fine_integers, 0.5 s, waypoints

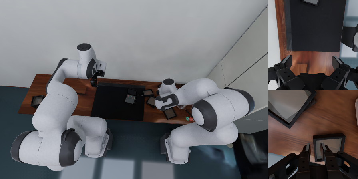R 253 -212 69, -17 -11 -98, 39 -92 3, 22. L 330 309 311, 1 2 -100, -100 0 -1, 85. Camera -178 17 1156, 47 3 -88, 7 -100 1
25254,-21232,6902,29971,6060,-2883,2215,33023,30866,31095,-22021,22100,145,8498

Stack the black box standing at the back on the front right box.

41270,-11540,10193,31300,2433,-175,2934,33020,30865,31092,-22022,22100,146,8500
